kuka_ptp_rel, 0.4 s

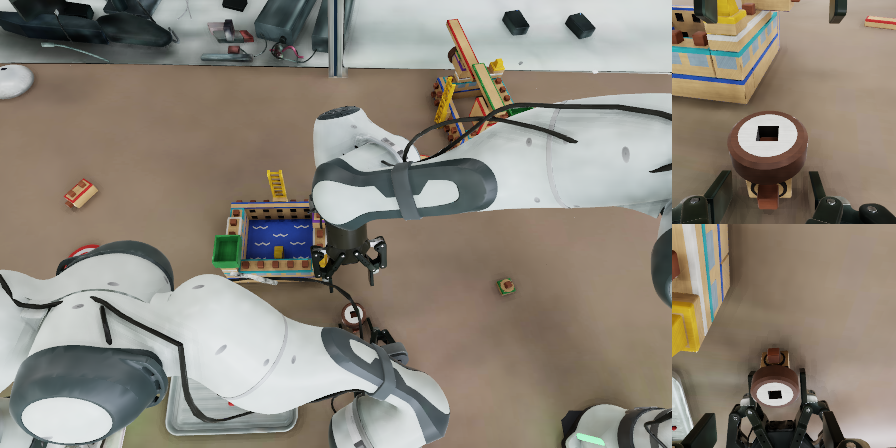R joints 34 35 20 -98 10 109 39, 278 -32 112, -50 -10 -86, 19 -98 0, 77. L joints -63 59 -34 -96 86 89 -151, 219 -43 14, 85 20 -50, 23 -97 0, 58. Camera 11 -1 904, 45 0 -89, 2 -100 1

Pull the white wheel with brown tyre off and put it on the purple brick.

R: GRIP(77.9)
L: PTP_REL {A1 0.15, A2 0.00, A3 -0.09, A4 -0.12, A5 0.09, A6 0.18, A7 -0.04}
L: GRIP(17.6)
